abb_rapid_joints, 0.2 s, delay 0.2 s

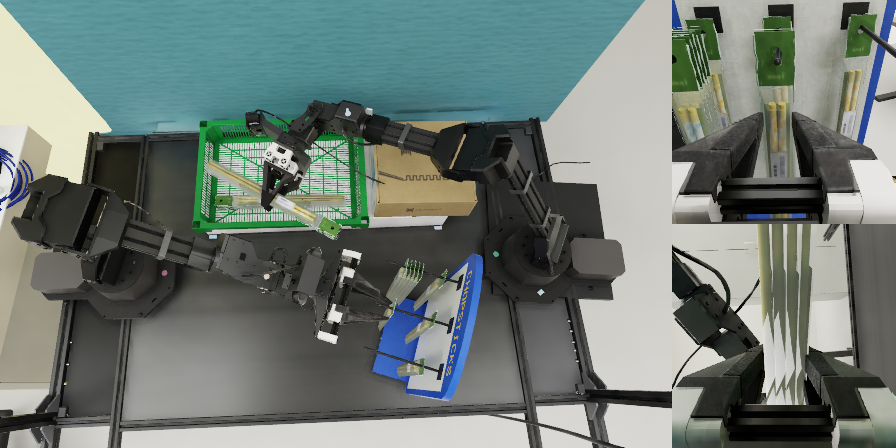R joints -22 40 -26 83 85 -12, 74 119 231, -85 51 -13, 11 -7 -99, 21. L joints -12 10 24 11 -35 -8, -141 -83 274, -32 -95 0, -95 32 -2, 21. Camera -251 1 1032, 33 -1 -95, -4 -100 0
T_ROB_R: MoveAbsJ [-22.1,39.8,-26.3,83.4,85.2,-12.0], vmax, fine, tool0;
T_ROB_R: g_MoveTo 21.1;
T_ROB_L: MoveAbsJ [-12.4,10.2,24.4,11.1,-35.1,-7.7], vmax, fine, tool0;
T_ROB_L: g_MoveTo 21.0;

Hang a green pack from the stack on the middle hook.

T_ROB_R: g_MoveTo 18.0;
T_ROB_L: MoveAbsJ [-12.8,11.1,23.6,10.2,-35.1,-6.9], vmax, fine, tool0;
T_ROB_L: g_MoveTo 32.2;
